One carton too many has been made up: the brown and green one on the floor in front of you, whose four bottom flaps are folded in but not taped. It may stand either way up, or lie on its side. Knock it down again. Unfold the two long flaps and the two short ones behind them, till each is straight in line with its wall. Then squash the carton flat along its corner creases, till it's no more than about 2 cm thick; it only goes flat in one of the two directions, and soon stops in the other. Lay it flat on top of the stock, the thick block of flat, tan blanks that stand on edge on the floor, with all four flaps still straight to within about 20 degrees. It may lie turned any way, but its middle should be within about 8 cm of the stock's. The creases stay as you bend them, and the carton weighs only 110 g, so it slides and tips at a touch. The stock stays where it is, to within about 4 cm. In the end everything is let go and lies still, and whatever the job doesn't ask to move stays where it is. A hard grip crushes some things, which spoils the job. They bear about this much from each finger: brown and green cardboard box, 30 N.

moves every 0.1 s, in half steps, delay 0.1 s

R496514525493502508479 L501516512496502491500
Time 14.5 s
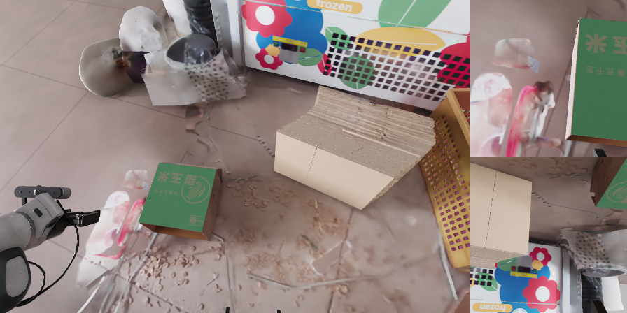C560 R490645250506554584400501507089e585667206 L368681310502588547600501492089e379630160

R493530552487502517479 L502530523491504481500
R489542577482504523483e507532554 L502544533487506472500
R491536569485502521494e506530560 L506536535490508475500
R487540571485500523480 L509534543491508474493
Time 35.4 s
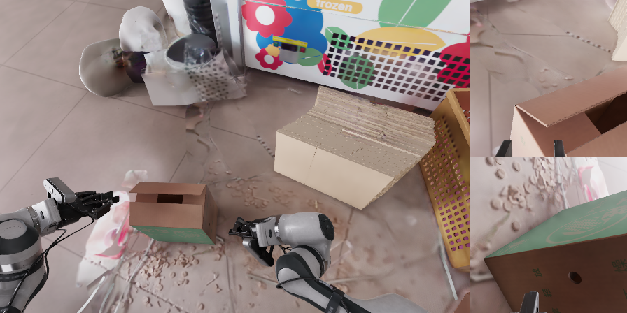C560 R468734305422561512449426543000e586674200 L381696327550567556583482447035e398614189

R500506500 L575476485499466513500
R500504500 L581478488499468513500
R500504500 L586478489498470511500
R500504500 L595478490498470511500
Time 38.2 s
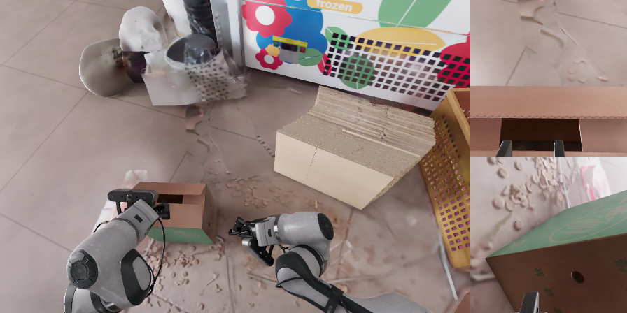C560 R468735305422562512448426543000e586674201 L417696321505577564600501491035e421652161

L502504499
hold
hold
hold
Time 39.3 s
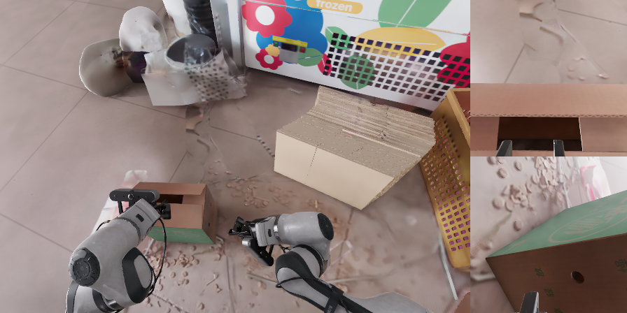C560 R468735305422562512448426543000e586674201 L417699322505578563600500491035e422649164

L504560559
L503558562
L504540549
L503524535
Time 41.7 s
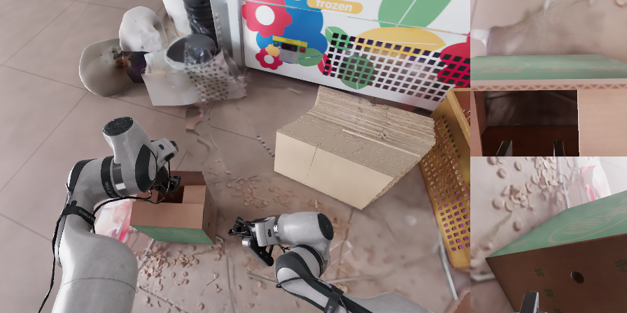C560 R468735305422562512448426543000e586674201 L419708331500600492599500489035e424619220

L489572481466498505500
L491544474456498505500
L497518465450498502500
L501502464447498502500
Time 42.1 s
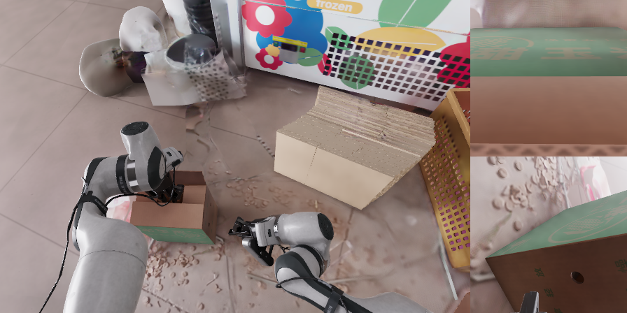C560 R468735305422562512448426543000e586674201 L417719327496596473599502490035e424620229

L503494478460498499500
L505492489476498500500
L505476489474498502500
L507460485465500503500
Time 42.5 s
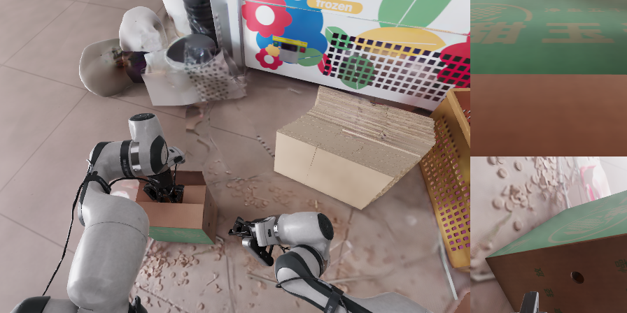C560 R468735305422562512448426543000e586674201 L416718324496591458600500491035e422621240

L504446482462500503500
L500440483464500504500
L496438478478500504500
L497440472490500503500
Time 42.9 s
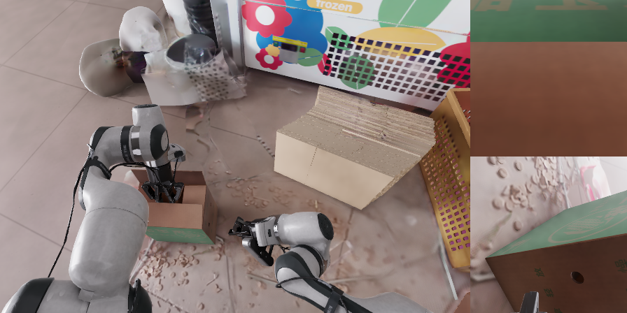C560 R468735305422562512448426543000e586674201 L417710321496583445600499491035e421622244

L499446461508500501500
L501446450522500499500
L502456442531500495500
L503474443533500491500
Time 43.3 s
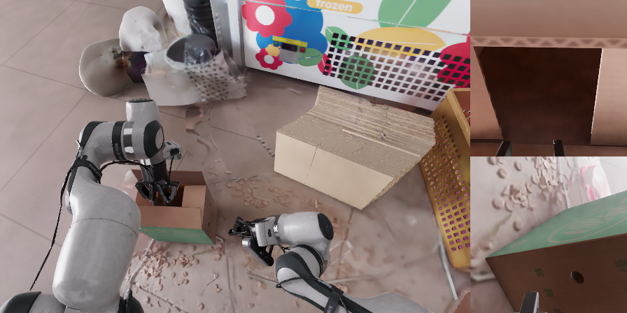C560 R468735305422562512448426543000e586674201 L416700317493588452600503490035e418618235

L501494450529500492500
L497508458524500495500
L496514468520500497500
L498512474520500497500
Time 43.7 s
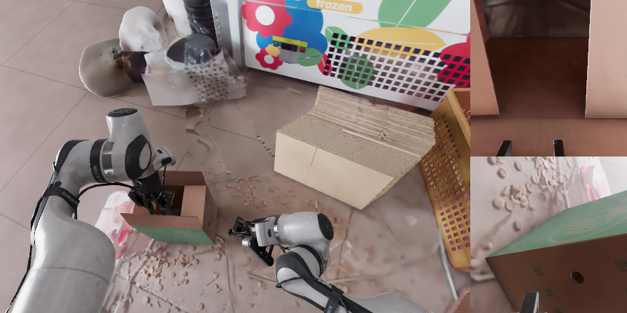C560 R468735305422562512448426543000e586674201 L416698311496593463600500491035e415614220

L499510478520500497500
L497508480520500497500
L496506481520502497500
L497506485518502497500
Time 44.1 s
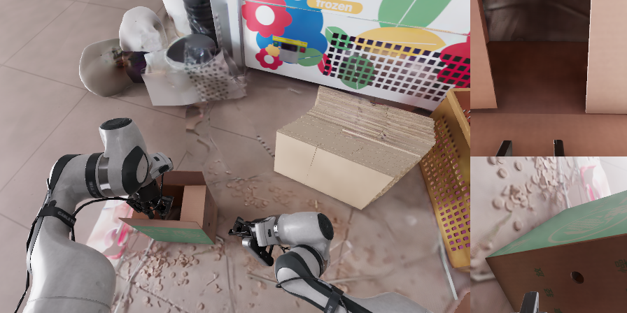C560 R468735305422562512448426543000e586674201 L416698308497595469600500491035e418616212

L497506490515502497500
L498508494510502497500
L499508498508502497500
L500508500508502497500
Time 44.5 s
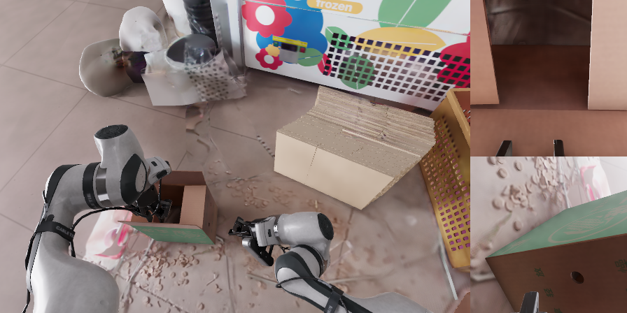C560 R468735305422562512448426543000e586674201 L415698306496596473600501491035e420618207

L503506500506502495500
L503506500505502496500
hold
hold
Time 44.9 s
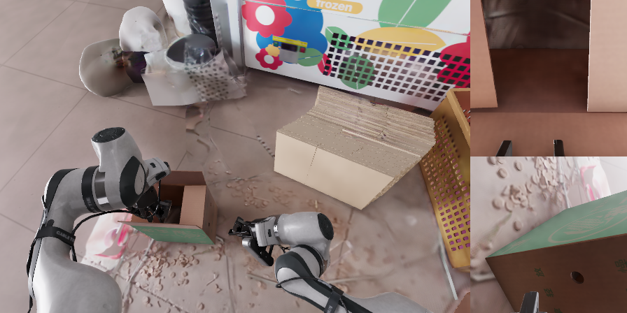C560 R468735305422562512448426543000e586674201 L415699306498597475600500491035e421619205

hold
hold
hold
hold
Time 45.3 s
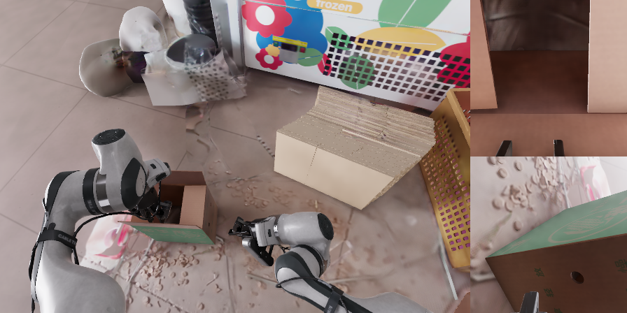C560 R468735305422562512448426543000e586674201 L415699306498597476600500490035e422620204

hold
L502500530509498499500
L506502562520498497500
L508502576525498497500
L508504586528498497500
L507506591529498499500
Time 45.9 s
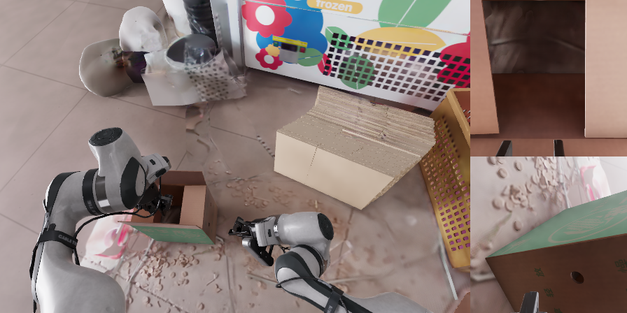C560 R468735305422562512448426543000e586674201 L416698316499599488600500491035e423620205

L506508590526498498500
L505508561516452501500
L503508535507408502500
L499506518502372503500e553538516
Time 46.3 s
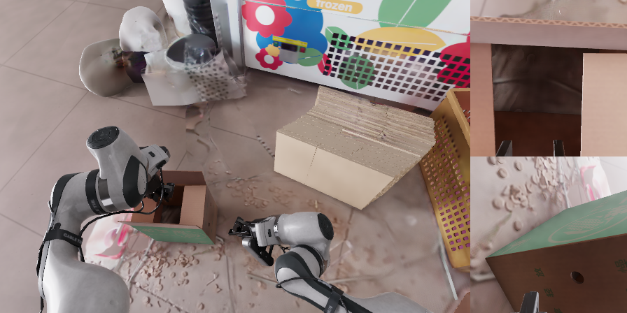C560 R468735305422562512448426543000e586674201 L417699325502600499600498508035e425622206

L498502511499356506500e563550511
L502500503496350505500
L502500499496346505500
L502500499495344506500
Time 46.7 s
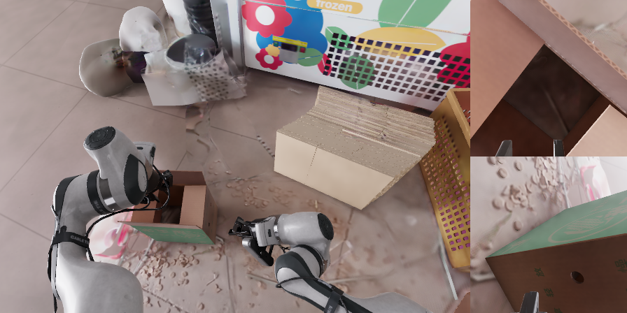C560 R468735305422562512448426543000e586674201 L417699327504600501569497572035e431627207

L500500500495344506500
L504512499490388493500
L507524500489434478500
L509536499488468467500
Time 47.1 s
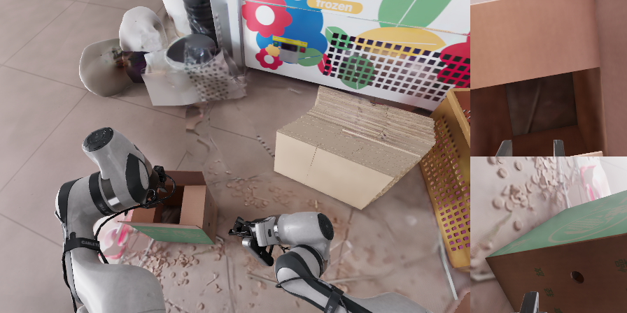C560 R468735305422562512448426543000e586674201 L418700327507600502516497599035e437633209

L509542496488484457500e464454536
L514544495486490451500e448440541
L519542496488496447500
L522540499490500445500
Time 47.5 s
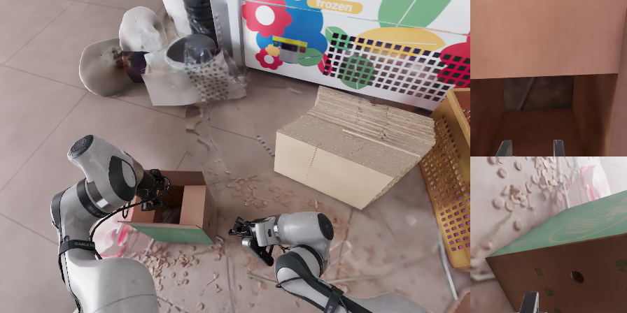C560 R468735305422562512448426543000e586674201 L418706326527596500508498600035e435630213

L523538501490502445500
L524538502491502447500
L525540504492502449500
L534546505495502459500
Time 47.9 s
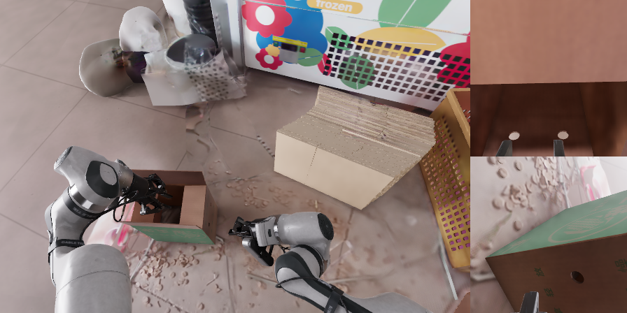C560 R468735305422562512448426543000e586674201 L420711326550586497507499600035e427622219

L544552505496502471500
L550556503497502480500
L554558503497504485500e460478534
L548546502497504490500e470484527
